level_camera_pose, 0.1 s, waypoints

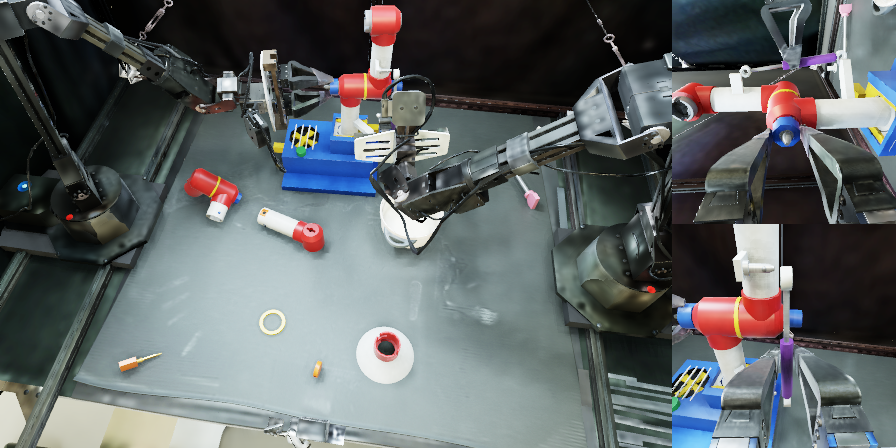R 93 584 609, -3 11 99, 100 -1 3, 11. L -25 570 652, 100 -1 3, 1 100 -2, 25. Camera 777, -1 84 54, 100 2 0
R523646402497511599600499503011 L494643413600499503501600498025

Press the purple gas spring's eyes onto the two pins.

R523644402497509600600500503000 L494643413600499503501600497000
